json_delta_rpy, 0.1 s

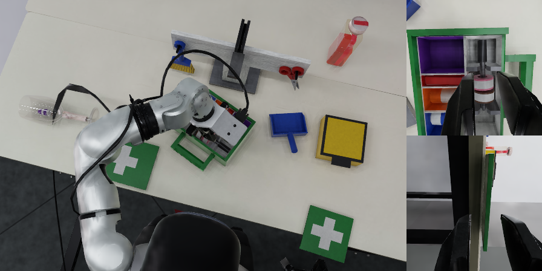R 86 -275 0, 100 4 -1, 1 0 100, 25. L 298 26 108, -13 -32 -94, -93 38 0, 20. Camera 74 -2 940, 25 6 -97, 24 -97 0

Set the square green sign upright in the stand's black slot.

{"right": {"position": {"x": 2.2, "y": 0.8, "z": 0.1}}}
